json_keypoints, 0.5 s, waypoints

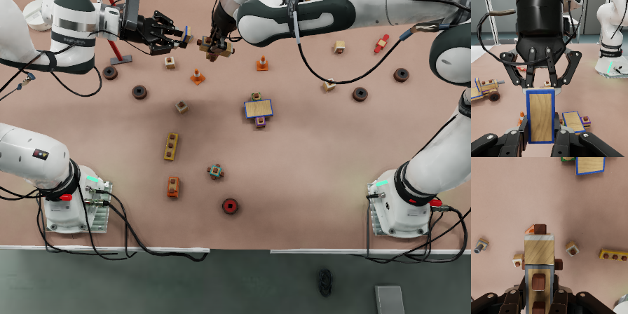R 373 82 257, -1 40 -92, -100 -3 -1, 32. L 367 162 288, 2 -93 -38, -100 -2 0, 31. Camera -264 -1 1123, 31 1 -95, 1 -100 0
{"right": {"points": [374.0, 34.6, 367.1, 399.0, 82.8, 257.0, 347.3, 81.2, 256.7]}, "left": {"points": [364.9, 273.0, 332.6, 341.3, 161.3, 287.5, 392.7, 162.3, 287.5]}}

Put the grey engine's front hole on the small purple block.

{"right": {"points": [374.2, 34.6, 367.0, 383.3, 82.4, 256.8, 363.4, 81.7, 256.7]}, "left": {"points": [369.8, 251.8, 327.0, 361.8, 140.2, 282.5, 382.1, 140.6, 282.5]}}
